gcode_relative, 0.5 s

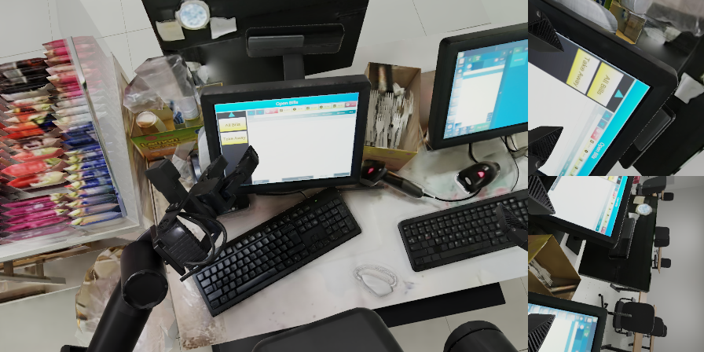R 269 -447 395, 90 35 -28, 37 -93 3, 103. L 476 25 278, 71 -55 -45, -16 -74 65, 82. Camera 177 39 1145, 26 -6 -96, -22 -97 0

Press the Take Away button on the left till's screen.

T2 G91 G1 X10.5 Y2.4 Z-7.3 A0.1 B-0.2 C0.1 S0.0
